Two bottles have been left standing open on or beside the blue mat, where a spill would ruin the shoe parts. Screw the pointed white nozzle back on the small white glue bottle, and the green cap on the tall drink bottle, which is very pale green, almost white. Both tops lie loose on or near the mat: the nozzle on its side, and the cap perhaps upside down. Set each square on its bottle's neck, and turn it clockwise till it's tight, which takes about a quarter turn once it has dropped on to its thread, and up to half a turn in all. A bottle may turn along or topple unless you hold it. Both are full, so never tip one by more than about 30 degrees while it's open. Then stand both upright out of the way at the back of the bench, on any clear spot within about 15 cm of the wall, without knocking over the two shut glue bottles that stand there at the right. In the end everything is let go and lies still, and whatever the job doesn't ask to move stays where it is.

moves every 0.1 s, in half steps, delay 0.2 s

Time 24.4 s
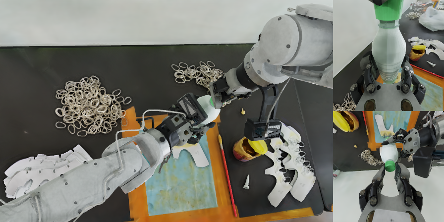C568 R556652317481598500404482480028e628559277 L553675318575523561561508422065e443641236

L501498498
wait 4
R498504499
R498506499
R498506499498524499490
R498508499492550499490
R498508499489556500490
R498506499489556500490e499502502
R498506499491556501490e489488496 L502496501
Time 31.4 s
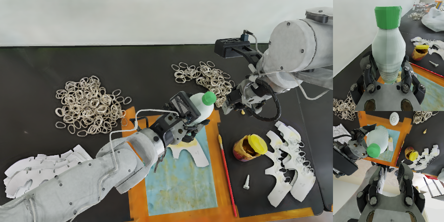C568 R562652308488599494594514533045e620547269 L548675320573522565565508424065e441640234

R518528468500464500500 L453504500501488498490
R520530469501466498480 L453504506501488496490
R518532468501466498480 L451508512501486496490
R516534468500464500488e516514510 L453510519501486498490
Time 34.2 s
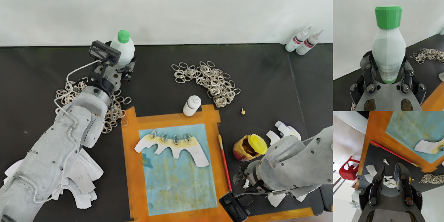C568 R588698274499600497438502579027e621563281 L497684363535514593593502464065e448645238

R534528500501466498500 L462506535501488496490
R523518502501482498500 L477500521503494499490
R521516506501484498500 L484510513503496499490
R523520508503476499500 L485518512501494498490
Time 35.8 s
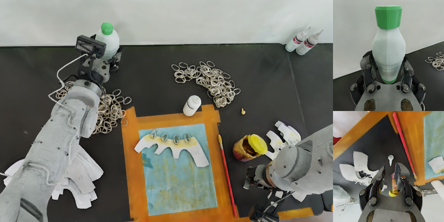C568 R600711278499600500407499538027e620571285 L487690372526511596597500474065e455647243

L501506498
L501506498
L501506498
L501504498
L501504498
L501504498
L501504498500500500540
L501504498500500500540
L500500500501500498539
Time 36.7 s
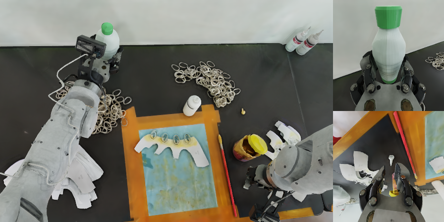C568 R600711278499600500407499538027e620572285 L488691372526511596596500474069e455647243

L499494502503498499519
L499496502502498501506
hold
hold
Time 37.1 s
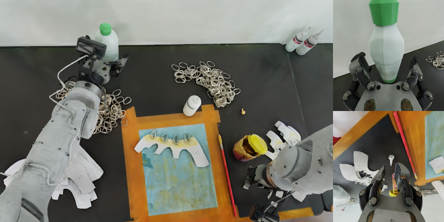C568 R600711278499600500407499538027e620572285 L488691371526512596597500474111e455648243

hold
L494494476501502498500
L488492453
L479498435497504501500
L484498428497506501500
L485498437497506501500
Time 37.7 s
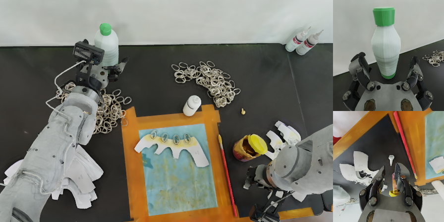C568 R600711278499600500407499538027e620572285 L487690366528511596596499472111e451647238

L508506443496512500464
L532512443496518500464
L538514444496520500476
L549516454496518500495
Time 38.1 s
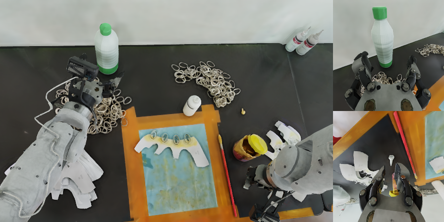C568 R600711278499600500407499538027e620572285 L487690353534513593594499465090e444644230

L557516466496518500500e506508489
L567516467496520500500
L564512470496516500500
L565510469496516500500
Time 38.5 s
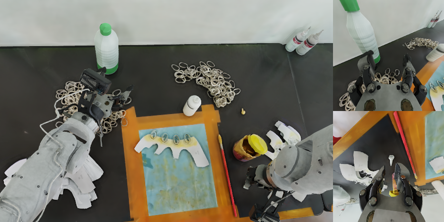C568 R600711278499600500407499538027e620572285 L498692345547515587588498453076e442644227

L570510466497518501500
L566510465497518503500
L566508465497518503500
L566506465497518501500
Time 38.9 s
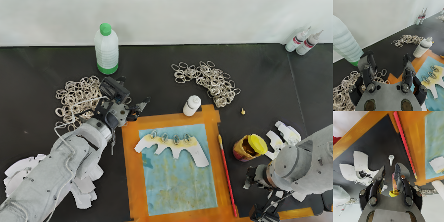C568 R600711278499600500407499538027e620572285 L511695338557518580582498442076e444645227

L565508462497518501500
L563508463497518503500
L557506466499516504500
L540502478499510502500e510510495
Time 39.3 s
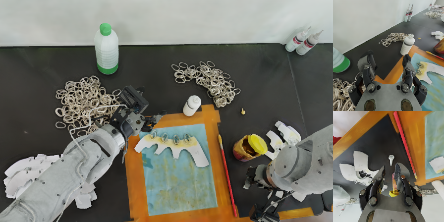C568 R600711278499600500407499538027e620572285 L524696331567521572574497432076e445646228

L533506486499510502500e513512499
L531508492499508502500
L528508493497508501500
L525506494499508502500
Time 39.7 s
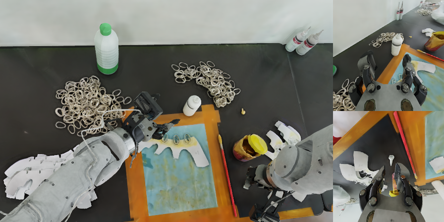C568 R600711278499600500407499538027e620572285 L533697327572522566567498426076e447648228

L518506496
L516506497499504502500
L514506497
L511504498499504502500
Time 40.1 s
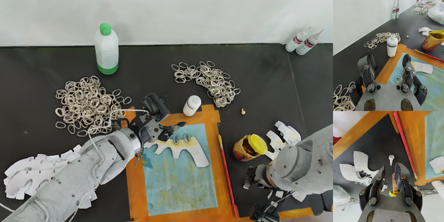C568 R600711278499600500407499538027e620572285 L538698326575523562564498423076e449649229

L514506497
L511504498499504502500
L508504496
hold
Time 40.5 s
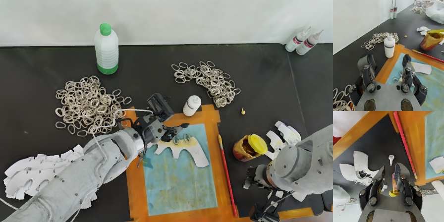C568 R600711278499600500407499538027e620572285 L541698325576523560562498422076e450649230

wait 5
R497504501 L507506509
R496510505503498499500 L517510517
R495514507 L527512520
R494514504 L531514524
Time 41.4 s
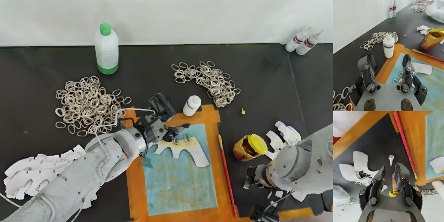C568 R600712279500600500407500538027e620572286 L542700326577524560562498421076e452650232

R494514504 L533514527
R495514502 L530512524
R496512500 L525510520
R497506501 L515506512
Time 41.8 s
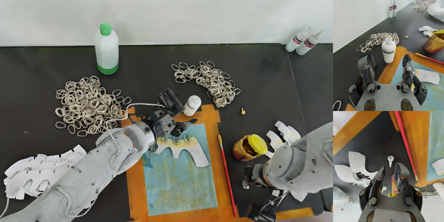C568 R600715280500600501407500537027e619575287 L548703331577524559562498421076e458652236

R497506501 L511504510
R497508501 L511506510
R498508499 L514504509
R498506499 L512504509
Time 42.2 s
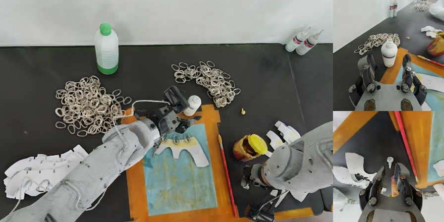C568 R600716280500600501407500537027e619577287 L552704334577524560562498421076e462654239

R498506499 L512504509
R498506499 L510504508
R497506501 L510504508
L507502505
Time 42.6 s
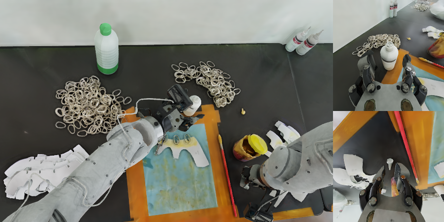C568 R599718280500600501407500537027e618578288 L554705335577524560562498421076e465654241

hold
hold
hold
hold
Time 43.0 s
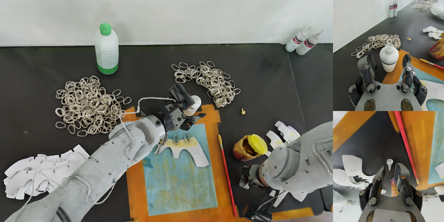C568 R599718280500600501407500537027e618579288 L555706336577524559562498421076e466654242

R501504498
R501510498
R501512498500498500495
R500510500500498500495
R503506499501500498492
R502504501500500500494
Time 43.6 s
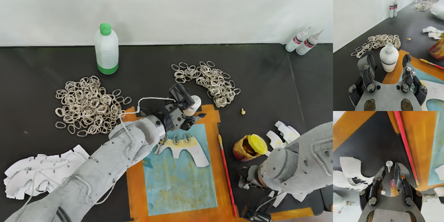C568 R599720280500600501407499536024e618580288 L555706336577524559562498421076e466654242

R502504501e499506502
hold
R503498497
hold
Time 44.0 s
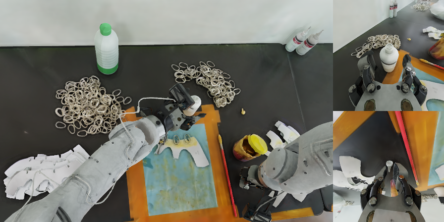C568 R599720280500600501407499536018e618580288 L555706336577524559562498421076e466654242

R503496499500502500482
R502500501500502500482
R502502501500502500487
R502500501500500500487
R502500501500500500487
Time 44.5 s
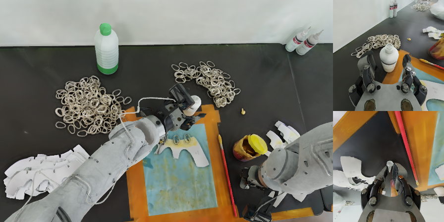C568 R599720280500600501407499536014e618580288 L555706336577524559562498421076e466654242

hold
R503504499
R502506501
R502506501
R500500500
hold
R500498500
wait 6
R494486498500492500490 L500500500499498502460
R489476496500486500490 L500500500499498502460
R477478494500480500490 L500498500500500500460
R471484491500476500490 L498502499500500500478
R464490489497472501490 L497502501500500500481
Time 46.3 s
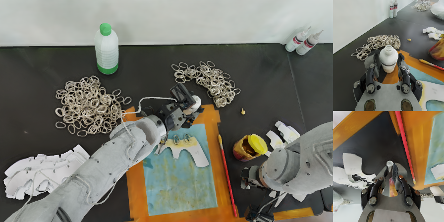C568 R598717279500600501405500530014e616577288 L556705336576524560562499421043e466654242

R461494490498470499490 L497502501500500500481
R460496494500468500490 L498480499499500502481
R460498494500468500490 L496456499499502502490
R465500496501472498490 L495430496503506499490
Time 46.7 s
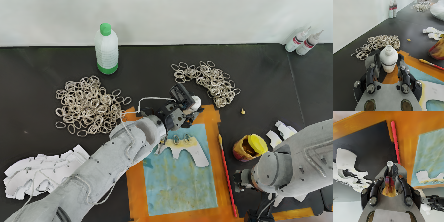C568 R591715278500600500401500510014e610575287 L555705336577525559562499421042e466654242

R467500498501474498490 L494422493503510497490
R475500499500480500490 L493436495501508496490
R475500499500480500490e489504500 L488438493503510499490
R473500499501478498490e489504500 L482432485502514501490
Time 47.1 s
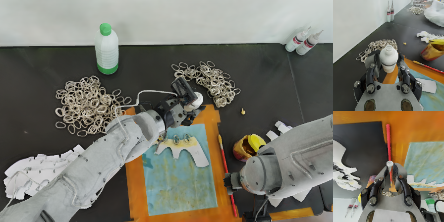C568 R584715277501600501400501491014e603575286 L554694335579525556558498419042e459651241

R471500498500480500490 L479432488503514499490
R472500496499480502490 L474436484503516499490
R470500500500478500490 L469438476501518498490e463476491
R472498500500480500490 L467440479503516499490e466478489
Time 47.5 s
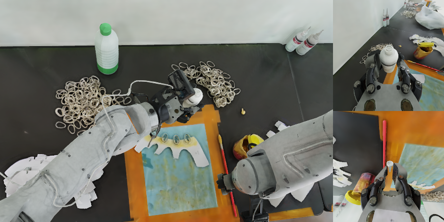C568 R579715278502600501403502477014e600576286 L551682331584525548550498413042e451646240

R469498503499480502490e503508503 L466446477503516499490
R466500505499478502490e507512505 L462448469500520500490
R465502502499482502490 L462450475502518501490
R468512499499482502490 L462450475503516499490
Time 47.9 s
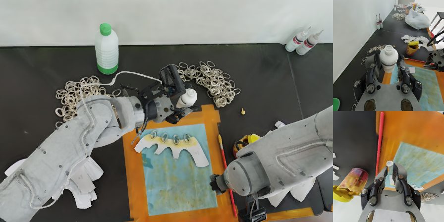C568 R574714278502600501408502462014e597576285 L544672325590525536537498407042e444641238

R470520500499480504490e495528507 L462450471501516498490
R473522499499482504490e503532510 L462454475503514499490
R482514498497490501490 L477468487503508499490
R491508497 L483474487502506501490
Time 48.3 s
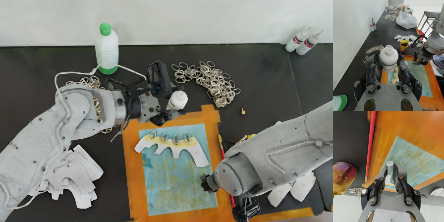C568 R568717279500600502414501449014e596579286 L536663319594525524525498403042e437634237

R496506499e516514508 L485474484500508500490
R497504497e523516508 L483474487501508498490
R496504494 L486478491503506499490e483470505
R497504497 L488480493503504499490e485468507
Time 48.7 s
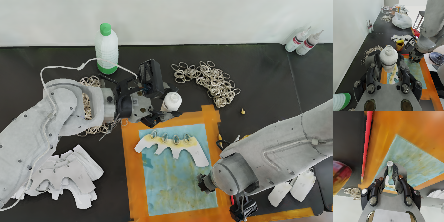C568 R566718280500600501416501447014e597582287 L532658316595525519520498402042e434630236

L490486492500504500490
L492488493500504500490
Re513510505 L494488493500504500490
R499502497e515512506 L494486493500504500490
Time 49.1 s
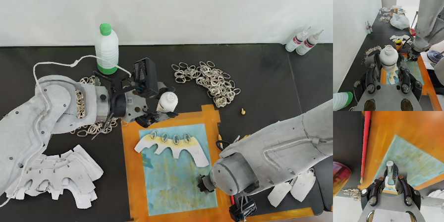C568 R566719279500600501415500447014e598584288 L530656314595525516517498401042e431625236

R497502497 L494488493e492478505
L497492497e493482506
L499496497
L503494499
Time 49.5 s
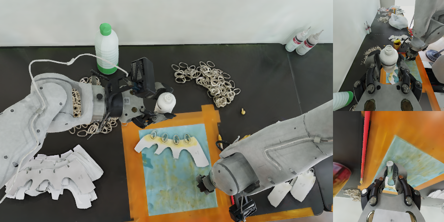C568 R566719279500600500415500447014e600585288 L528654313596525514515498401042e430623236

L502496501
L502496501
L502496501
hold
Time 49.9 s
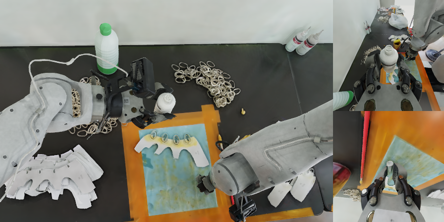C568 R566719279500600500415500447014e600585288 L528654313596525514515498401042e430622236

hold
hold
hold
R500500500500500500514
R500500500500500500513
R500500500500500500510
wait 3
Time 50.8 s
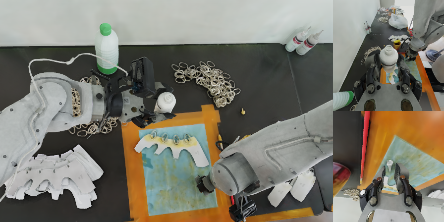C568 R566719279500600500415500447025e600585288 L528653313596525514515498401042e430622236

hold
R500494500500510500500
R500486500503518499500
R498482499503526499500
R498482499503530499500
R497482501503534497500
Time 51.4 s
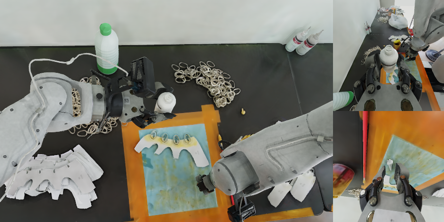C568 R566718279501600501411501455025e602585289 L528653313596525514515498401042e430622237

R496484499501536496500
R495486496501536498500
R498488499503536499500
R498490499503536497500
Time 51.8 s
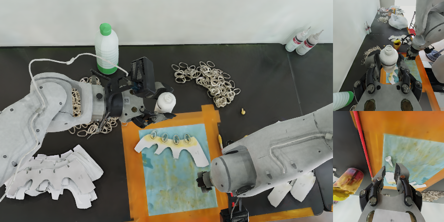C568 R567714279504600503402504480025e606585289 L528653313596525514515498401042e430622237

R499490497501536496500e494496500
R496490499501536496500e490494498
R500490506506536496500
R498492506505536498500
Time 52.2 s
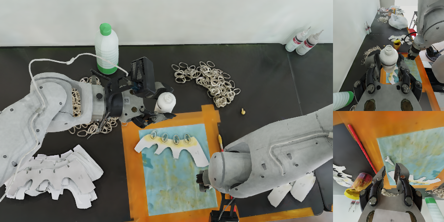C568 R567712278507600502401507508025e608586290 L528653313596525514515498401042e430622237

R497492501503534497500
R497492501503536497500
R499492502503536497500
R499494502501536496500
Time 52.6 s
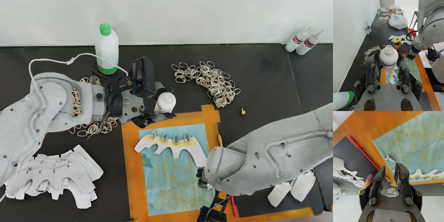C568 R567710278511599502407509534025e607586290 L528653313596525514515498401042e430622237

R499494504502536494500
R499494504504536495500
R497494501503536497500
R500494500503536497500e512512502
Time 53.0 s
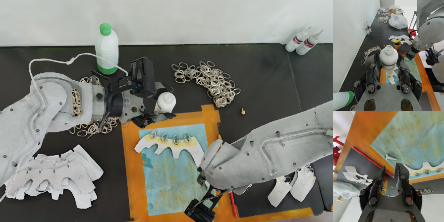C568 R567709277514599500420511559025e607586290 L528653313596525514515498401042e430622237

R499494502504536495500e514516503
R498496499501536496500
R498496499501536496500
R501496503503536497500
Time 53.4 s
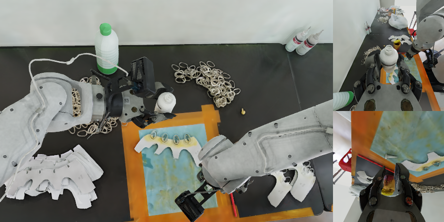C568 R567707277517599498439512579025e608588290 L528653313596525514515498401042e430622237

R499496502503536497500
R502496501502538494500
R502496501502538494500
R500496500503536497500
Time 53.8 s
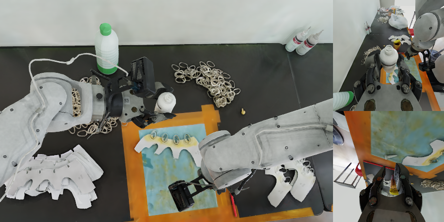C568 R567706276518598495463511592025e610590290 L528653313596525514515498401042e430622237

R500496500503536497500e518520502
R500496500501536496500e520524503
R499498497500538496500
R501498498501538496500
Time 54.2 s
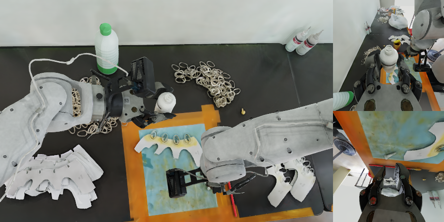C568 R566706276519598492490510599025e612592291 L528653313596525514515498401042e430622237

R500498500501536496500
R502498501502536494500
R500498500502536494500
R501500498501536496500
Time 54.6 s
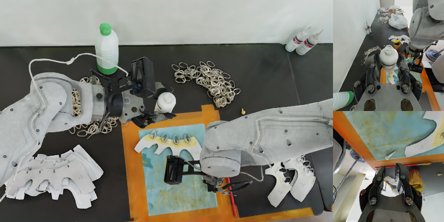C568 R566705276519597488518508598025e615595291 L528653313596525514515498401042e430622237

R501500498501538496500e522526499
R501502498501538496500e524528498
R500502496501536496500
R499504497501536496500
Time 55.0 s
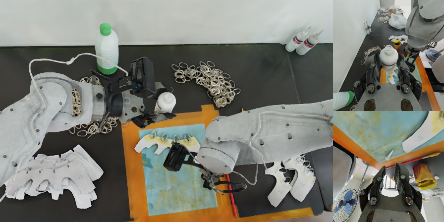C568 R565705276518597485545505589025e618599291 L528653313596525514515498401042e430622237

R498506499501536496500
R501508498501538496500
R499510497501538496500
R499512497501528498500
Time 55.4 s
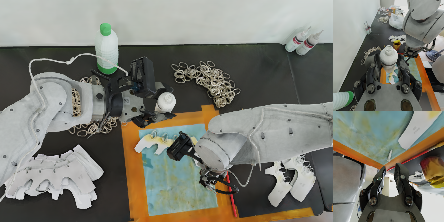C568 R565706276517597482567502574025e621603290 L528653313596525514515498401042e430622237

R499514497500520500500
R501514498501518498500
R501514498501518498500
R499510497500512500500
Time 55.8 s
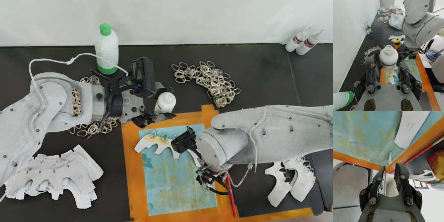C568 R564709276514597480581500559025e623607289 L528653313596525514515498401042e430622237

R499504497
hold
hold
hold
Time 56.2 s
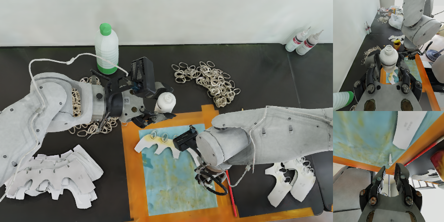C568 R564710276513597480585500553025e624610289 L528653313596525514515498401042e430622237

R503512499499498497500
R504524500499496497500
R506520496
R504516495
R501516498
R503518499498496499500e487498501
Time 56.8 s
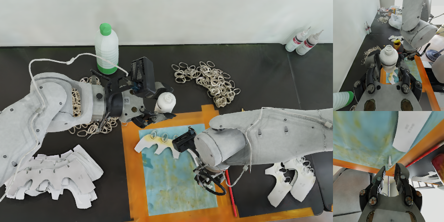C568 R564713276514597479584499554025e623611289 L528653313596525514515498401042e430622237

R503518499e484496503
R504514501
R504514501
R503510499
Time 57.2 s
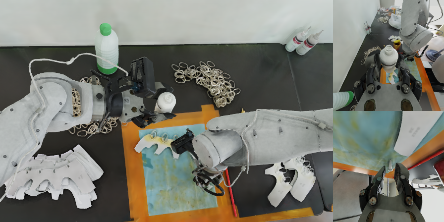C568 R564717276514597479583500556025e621612289 L528653313596525514515498401042e430622237

R503506499
hold
hold
hold
